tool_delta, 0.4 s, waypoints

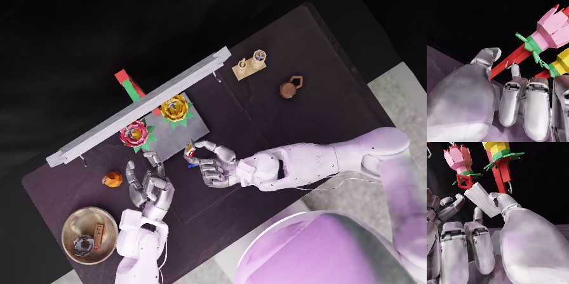R -56 832 47, -70 -55 46, 70 -38 60, 23, tips -49 -78 194, -47 -111 196, -27 -77 97, -7 -80 91, 11 -88 81. L -195 803 17, -49 -21 85, 87 0 50, 33, tips -50 74 194, -48 115 194, -27 77 97, -6 80 92, 12 87 83. Camera 1045, 0 100 8, 100 0 0

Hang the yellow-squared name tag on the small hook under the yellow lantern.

R436511514477448516482t500500500m500500500 L500500500500500500503t500500500i500500500r500500500
